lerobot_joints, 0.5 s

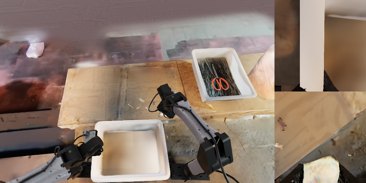R joints 24 96 76 -60 5 59, 315 -187 110, 17 -2 -98, -58 -81 -8, 44. L joints -53 46 27 -56 -12 -59, 119 211 56, 32 -8 -95, 10 -99 12, 13. Camera 17 -42 922, 47 3 -88, 2 -100 -2
{"right_j1.pos": 23.8, "right_j2.pos": 96.5, "right_j3.pos": 75.8, "right_j4.pos": -60.2, "right_j5.pos": 5.0, "right_j6.pos": 58.7, "right_grip.pos": 47, "left_j1.pos": -52.5, "left_j2.pos": 46.2, "left_j3.pos": 27.5, "left_j4.pos": -56.0, "left_j5.pos": -11.7, "left_j6.pos": -58.6, "left_grip.pos": 13}

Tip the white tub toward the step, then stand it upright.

{"right_j1.pos": 27.2, "right_j2.pos": 90.9, "right_j3.pos": 75.0, "right_j4.pos": -54.8, "right_j5.pos": 5.8, "right_j6.pos": 57.6, "right_grip.pos": 32, "left_j1.pos": -36.1, "left_j2.pos": 56.0, "left_j3.pos": 42.8, "left_j4.pos": -65.6, "left_j5.pos": 3.7, "left_j6.pos": -45.7, "left_grip.pos": 0}
